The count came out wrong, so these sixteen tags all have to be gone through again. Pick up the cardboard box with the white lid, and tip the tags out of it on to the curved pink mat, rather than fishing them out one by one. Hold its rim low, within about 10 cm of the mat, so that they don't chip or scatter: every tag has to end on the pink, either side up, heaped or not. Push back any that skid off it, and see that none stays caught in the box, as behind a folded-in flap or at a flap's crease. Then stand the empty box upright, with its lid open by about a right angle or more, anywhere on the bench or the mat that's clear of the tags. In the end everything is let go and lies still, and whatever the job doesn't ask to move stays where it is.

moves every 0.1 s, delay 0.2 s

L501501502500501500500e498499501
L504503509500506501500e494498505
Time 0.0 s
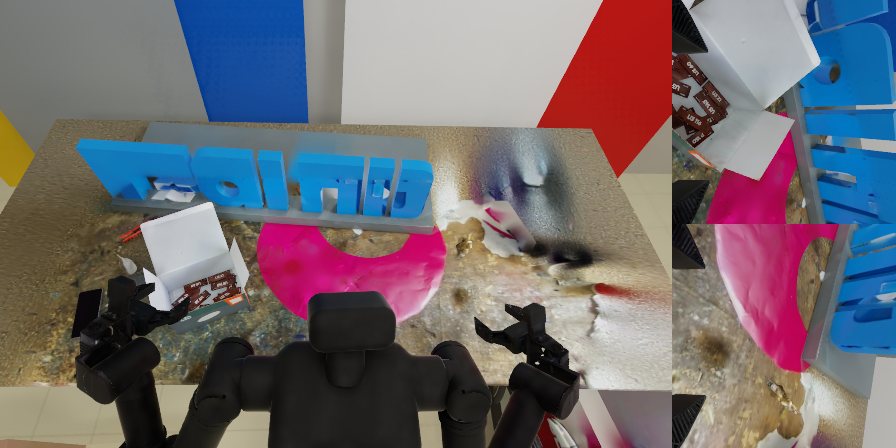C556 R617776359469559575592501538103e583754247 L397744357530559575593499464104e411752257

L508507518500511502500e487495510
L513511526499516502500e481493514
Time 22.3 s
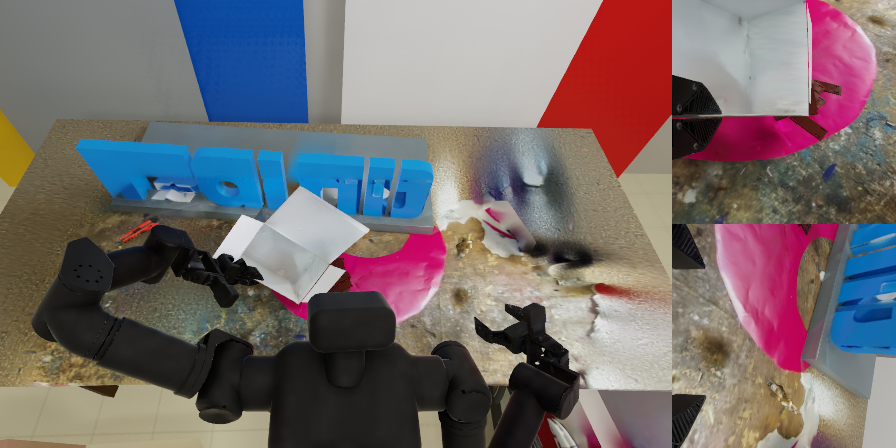C556 R617776359469559575592501538103e583754247 L446769377555580523441557443002e390656312

L488506496489494495498
L487507495489494495498
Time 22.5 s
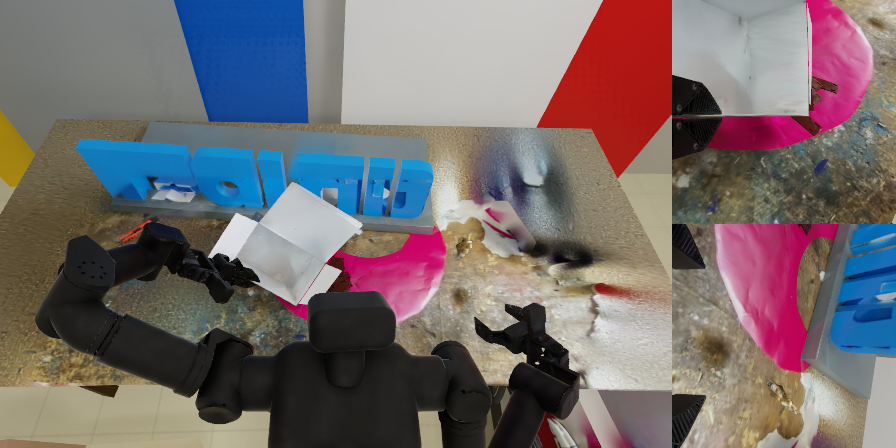C556 R617776359469559575592501538103e583754247 L444769376557580518444554436002e389658314

L492506496493496497498
L493506496493497497498
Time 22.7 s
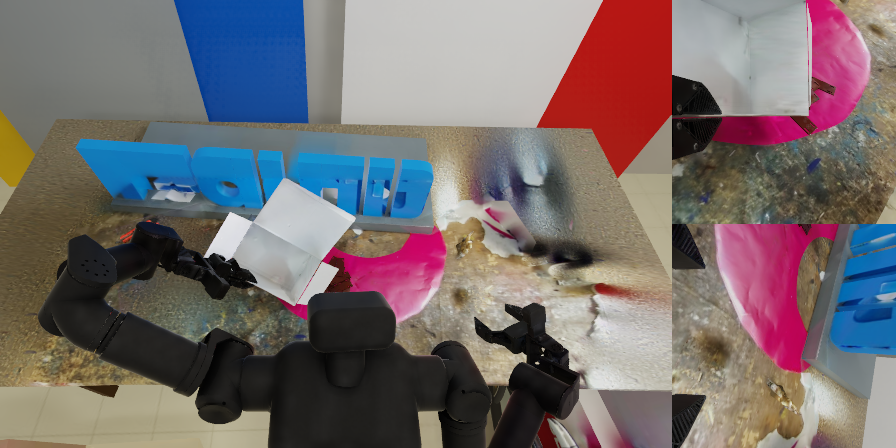C556 R617776359469559575592501538103e583754247 L441770375559580515449550430002e389660315

L491506494491496495498
L488508496490494494498e493518504
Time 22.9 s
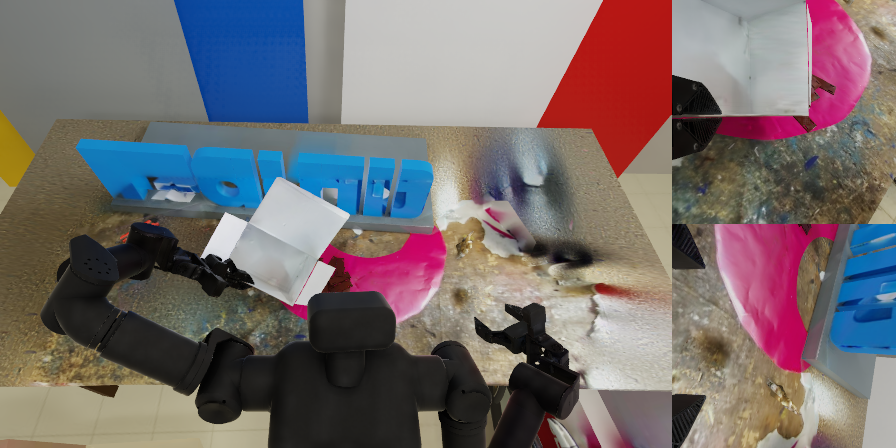C556 R617776359469559575592501538103e583754247 L440772374560579512452548427002e388662316

L492506496493496496498
L493506497494496496498
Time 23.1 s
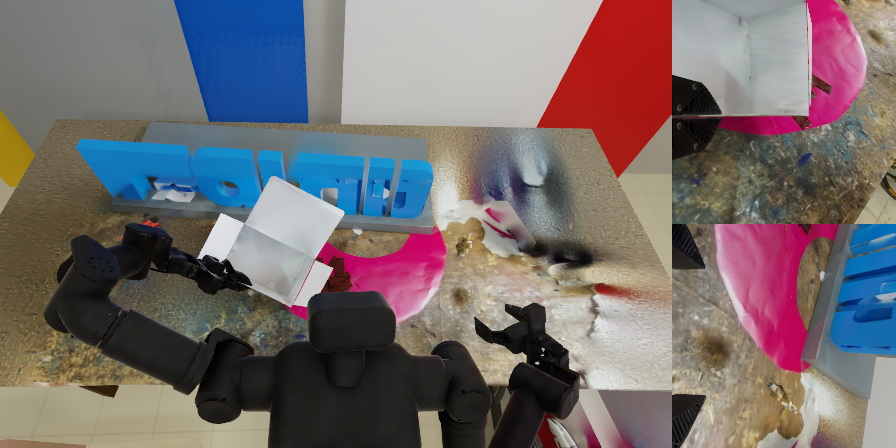C556 R617776359469559575592501538103e583754247 L438773373562578509455545422002e388664318

L492505496492495495498
L489508495491494495498
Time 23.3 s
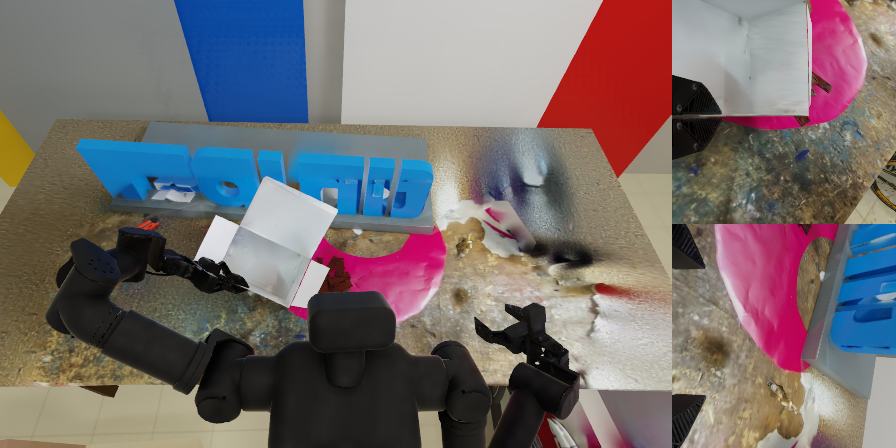C556 R617776359469559575592501538103e583754247 L436774373564576507459542419002e387667318

L492507496493495496498
L492507496493496496498
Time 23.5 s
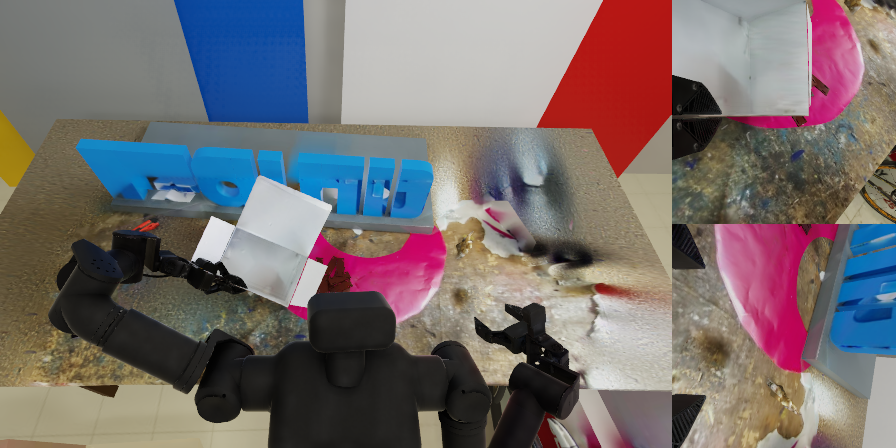C556 R617776359469559575592501538103e583754247 L434775372566575505463538415002e386669319

L491507496492495495498
L489510495491494494498
